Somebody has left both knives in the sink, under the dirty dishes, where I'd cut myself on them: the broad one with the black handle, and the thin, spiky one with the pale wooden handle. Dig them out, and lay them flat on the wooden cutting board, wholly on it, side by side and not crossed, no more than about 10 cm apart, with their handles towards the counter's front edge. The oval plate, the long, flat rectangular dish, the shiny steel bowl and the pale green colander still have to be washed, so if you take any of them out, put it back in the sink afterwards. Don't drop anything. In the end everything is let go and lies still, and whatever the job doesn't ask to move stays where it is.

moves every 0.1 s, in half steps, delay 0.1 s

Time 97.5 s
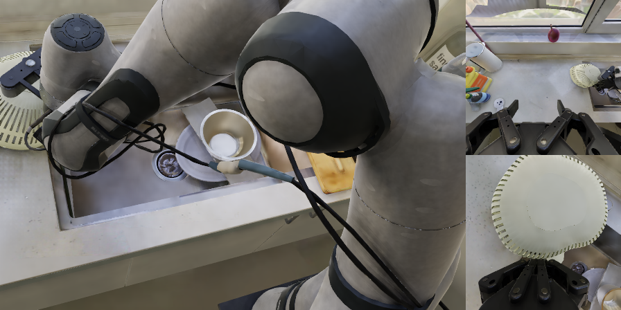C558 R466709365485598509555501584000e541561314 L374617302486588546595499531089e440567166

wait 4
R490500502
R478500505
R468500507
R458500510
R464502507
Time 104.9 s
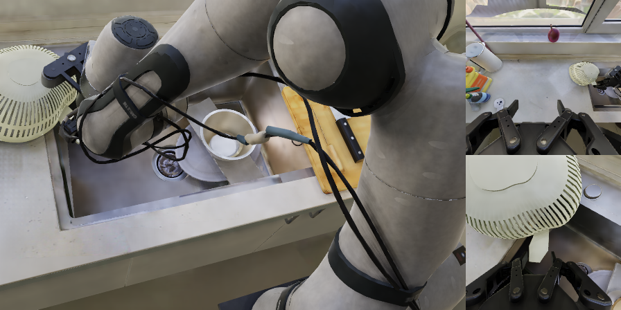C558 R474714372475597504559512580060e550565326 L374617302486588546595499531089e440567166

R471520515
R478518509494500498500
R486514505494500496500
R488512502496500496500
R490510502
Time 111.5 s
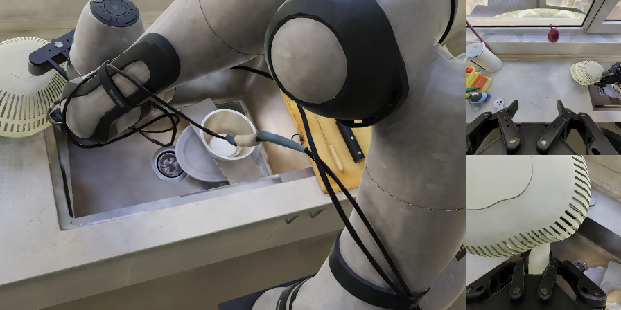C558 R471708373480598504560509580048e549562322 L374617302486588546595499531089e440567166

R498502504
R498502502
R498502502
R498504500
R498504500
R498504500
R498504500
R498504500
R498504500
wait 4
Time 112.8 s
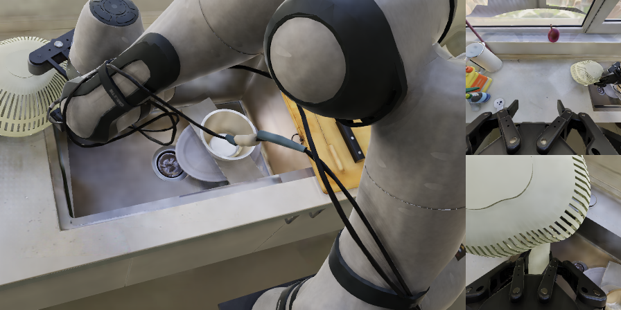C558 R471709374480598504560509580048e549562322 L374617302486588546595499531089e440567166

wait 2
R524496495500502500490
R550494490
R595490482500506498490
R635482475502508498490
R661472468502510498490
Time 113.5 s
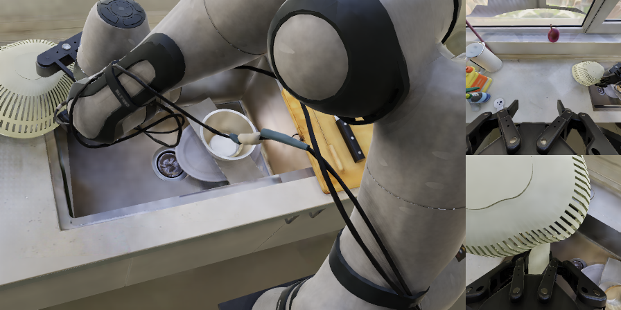C558 R477710374481598503562509578048e551562322 L374617302486588546595499531089e440567166

R673466459504508500490
R676462455504508500490
R676460453504508498490
R668482454506508498490
R658504456506508498490
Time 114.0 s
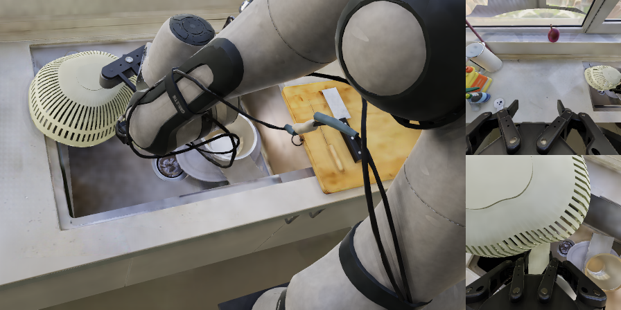C558 R505708370484599504567508574048e562554318 L374617302486588546595499531089e440567166

R615550462506506498490
R573590467
R533622479
R509644486
R500656492
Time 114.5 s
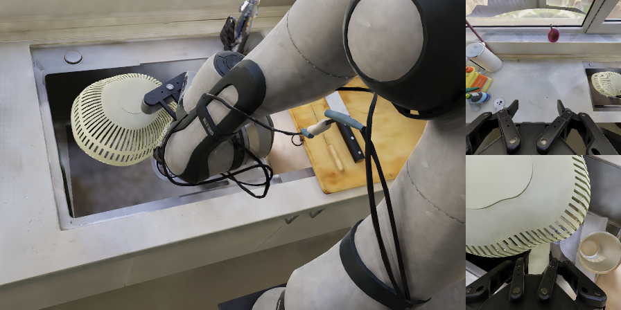C558 R523719364485599506570506571048e564557322 L374617302486588546595499531089e440567166

R496660500
R494656506502496498490
R494650508502496496490
R492638510502496494490
R490628512502496494490
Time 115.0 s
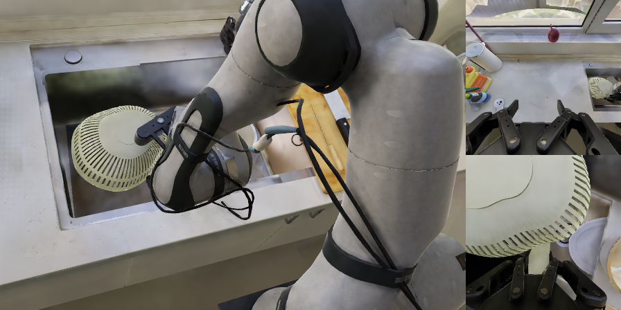C558 R522745362486599503570507571048e553578339 L374617302486588546595499531089e440567166

R492606512504498496490
R497586514
R501562514
R504544512
R506528512
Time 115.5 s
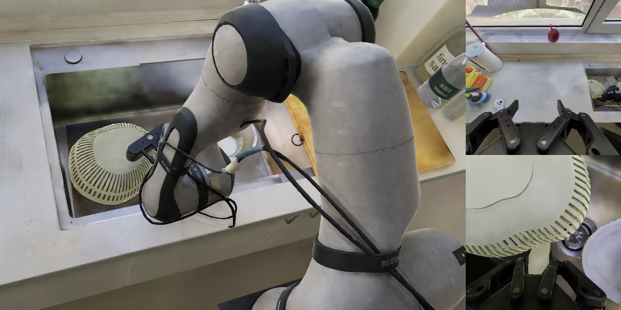C558 R520763362488599502569507572048e546595345 L374617302486588546595499531089e440567166

R506516512
R510510508
R512506506
R512504504
R512502502
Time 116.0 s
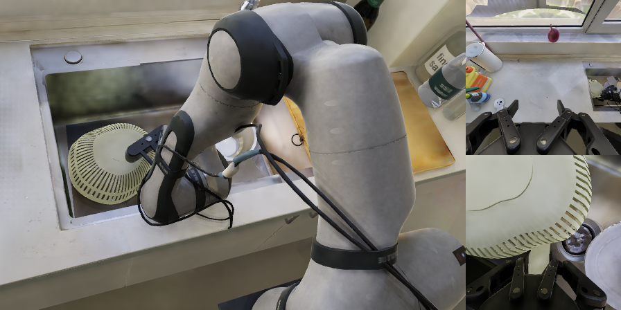C558 R519766363488599503569506572048e546598346 L374617302486588546595499531089e440567166

R514502501
R512502502
R510500500
R508500498
R506498496
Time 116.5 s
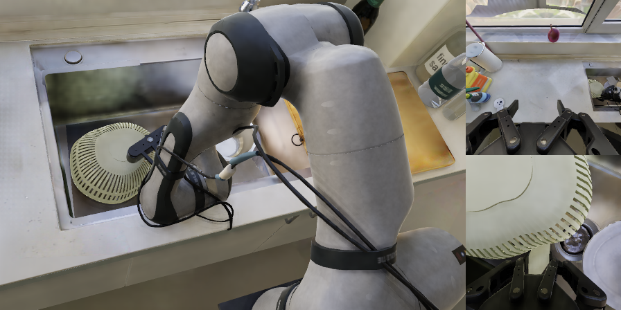C558 R520766363488599505570505572048e545599346 L374617302486588546595499531089e440567166

R504498496
R504498496
R502498496
R502498496
hold
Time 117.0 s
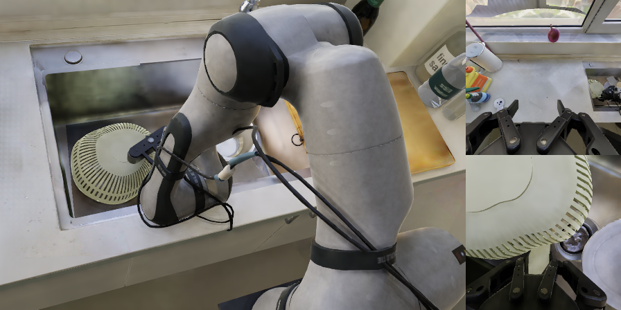C558 R521766363489599505570504572048e545599346 L374617302486588546595499531089e440567166

hold
hold
hold
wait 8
R498496500500500500518
R498496500500500500518
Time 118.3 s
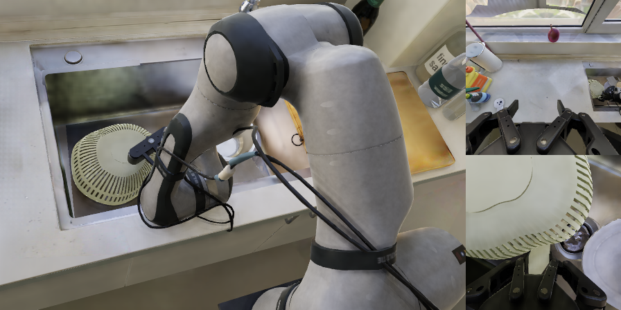C558 R521766363489599505569504572048e545599346 L374617302486588546595499531089e440567166

R498496500500500500517
R498498500500500500507
hold
hold
hold
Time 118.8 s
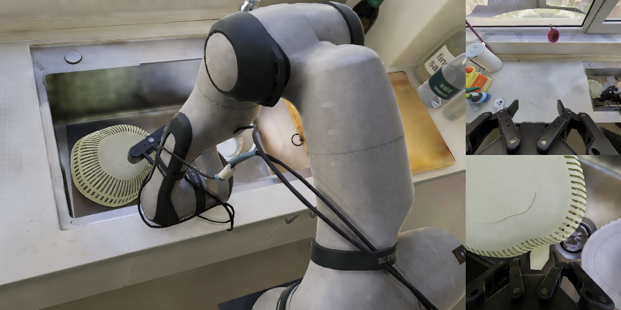C558 R521766363489599505569504572066e545597345 L374617302486588546595499531089e440567166

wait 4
R508480494
R514458487
R515422485
R516394487
R514356489
R514328487
R511306486498504500500
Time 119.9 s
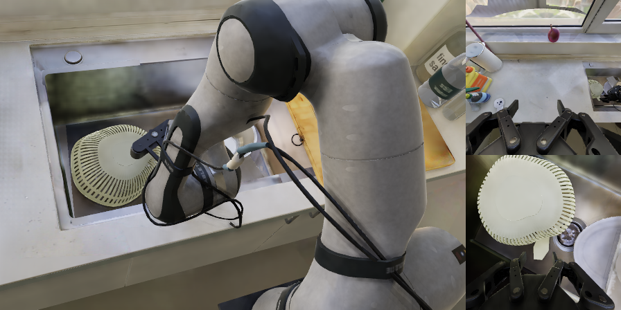C558 R522753362489599506568503573066e547585340 L374617302486588546595499531089e440567166

R511292482498508500500
R513282477500512500507
R515280473502516498507
R517280471504518498508
R517282471504520498500
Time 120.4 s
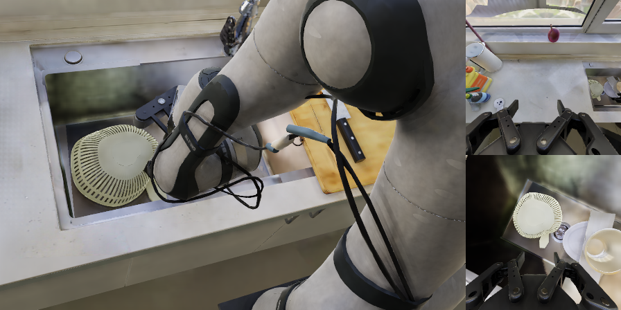C558 R522719361489599506571503570073e558556318 L374617302486588546595499531089e440567166

R515304473506518500505
R515324477506516500500
R517366483506512500500
R516400487504512500500
R510440494504508500500
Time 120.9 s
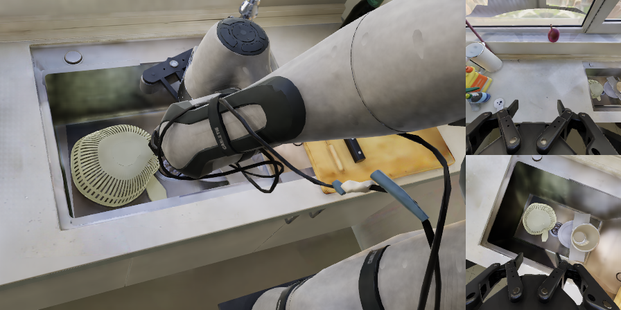C558 R523688357491599509576501565078e573541284 L374617302486588546595499531089e440567166

R506470496502506500500
R500488498
R498496500
R496496502
R496496504
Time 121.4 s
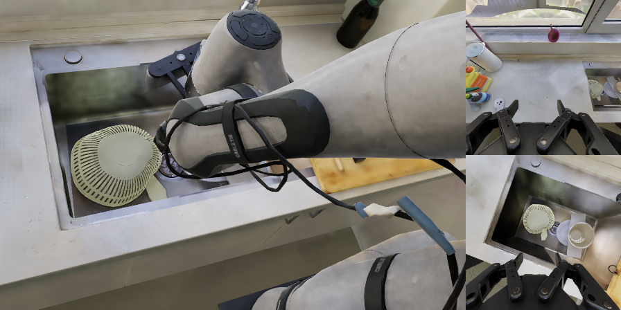C558 R524683356491599510577500564078e577540276 L374617302486588546595499531089e440567166

R496496506
R496496506
R498496506
R498496508
R500496506
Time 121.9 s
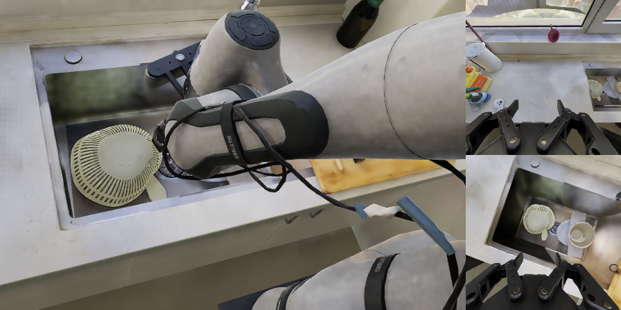C558 R524682356491599511578500563078e576540276 L374617302486588546595499531089e440567166

R500498504
hold
hold
hold
hold
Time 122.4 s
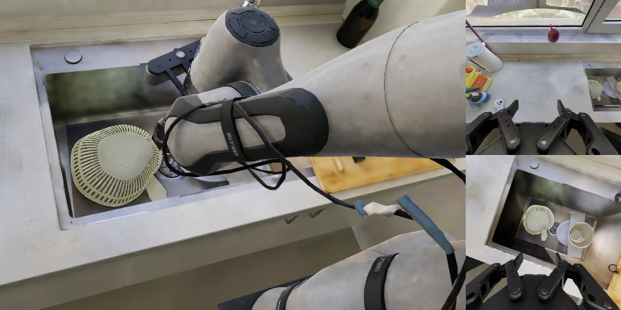C558 R524682356491599511578500562078e576540276 L374617302486588546595499531089e440567166

hold
hold
hold
hold
hold
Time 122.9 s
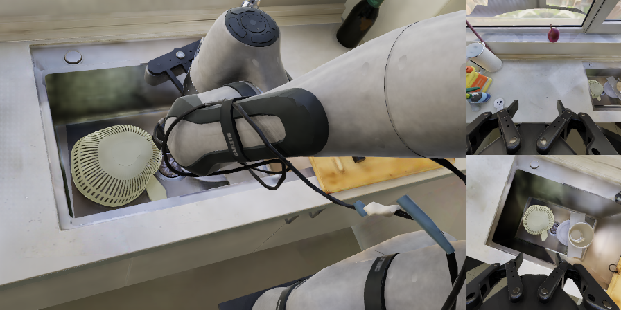C558 R524682356491599511578500562078e576540276 L374617302486588546595499531089e440567166

hold
hold
hold
hold
hold
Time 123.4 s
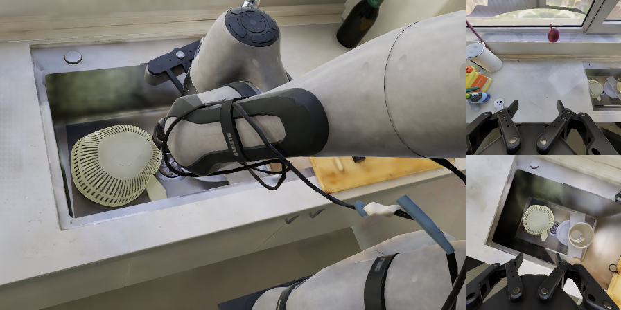C558 R524682356491599511578500562078e576540276 L374617302486588546595499531089e440567166

done
